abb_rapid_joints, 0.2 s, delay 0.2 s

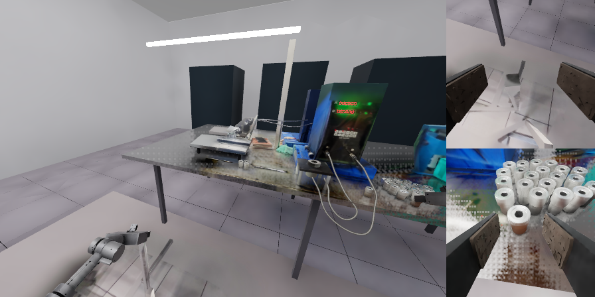R joints 99 -73 -24 -88 44 79 -28, 592 -844 51, 80 -18 -57, -21 -98 1, 48. L joints 76 112 -96 -83 7 45 -16, 665 428 -273, 73 -2 -68, 1 -100 4, 78. Torso joints 85. Base. Camera 70 0 445, 94 0 -34, 1 -100 2
T_ROB_R: MoveAbsJ [99.2,-72.7,-23.7,-88.3,43.9,78.9,-28.3], vmax, fine, tool0;
T_ROB_R: g_MoveTo 48.2;
T_ROB_L: MoveAbsJ [75.8,111.6,-96.3,-83.5,7.5,45.3,-15.6], vmax, fine, tool0;
T_ROB_L: g_MoveTo 77.8;
Set_torso [85.0];
Set_base [0.0,0.0,0.0];

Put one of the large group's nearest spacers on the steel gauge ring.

T_ROB_R: MoveAbsJ [101.2,-72.7,-25.3,-84.3,42.7,75.9,-29.7], vmax, fine, tool0;
T_ROB_R: g_MoveTo 17.0;
